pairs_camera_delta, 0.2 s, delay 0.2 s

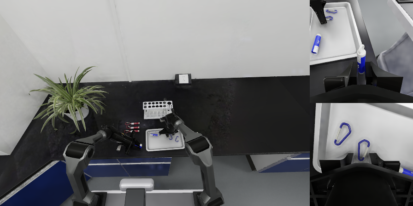R 108 222 982, 3 62 78, -94 28 -18, 30. L -102 286 902, 76 53 38, -17 73 -66, 12. Camera 921, -3 -63 -77

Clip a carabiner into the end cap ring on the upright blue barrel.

R: position x=+0 y=+7 z=+6 rotation rx=-1.2 ry=+0.7 rz=+0.1 grip=-26 | L: position x=+0 y=+0 z=+0 grip=-12
